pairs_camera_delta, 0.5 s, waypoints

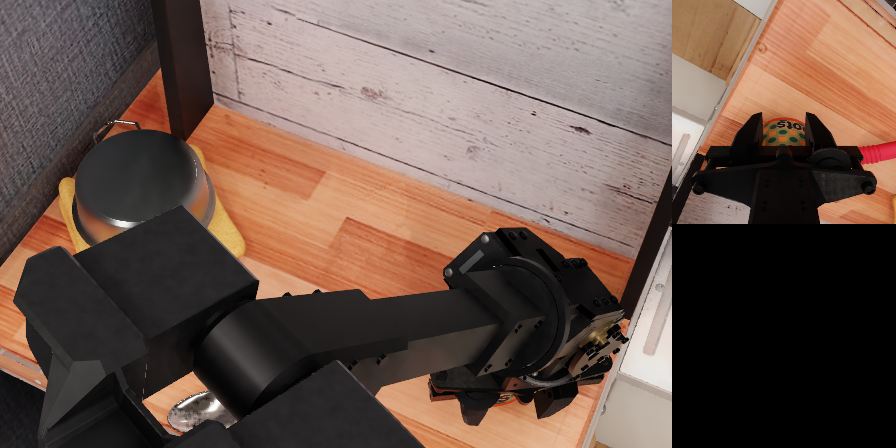R 104 106 643, -1 43 90, -99 10 -6, 37. Camera 620, 0 -57 -82

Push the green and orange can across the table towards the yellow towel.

position x=-23 y=-45 z=+33 rotation rx=-0.4 ry=-1.8 rz=-1.4 grip=-1
